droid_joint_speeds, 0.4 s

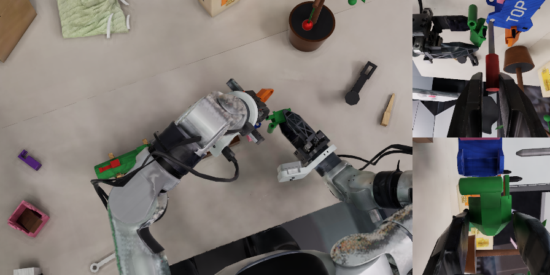R joints -37 -74 93 -16 -8 21 -59, 300 -180 93, 93 36 2, -1 -2 100, 38. L joints -101 16 -61 28 98 -70 12, 306 -117 186, 20 -57 -79, 94 33 0, 12. Camera 66 65 940, 28 -10 -96, -33 -94 0

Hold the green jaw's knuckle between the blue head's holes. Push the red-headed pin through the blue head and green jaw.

[0.00, 0.00, 0.00, 0.00, 0.00, 0.00, 0.00, 1.00, -0.08, 0.08, -0.24, -0.01, -0.20, 0.17, 0.01, 1.00]
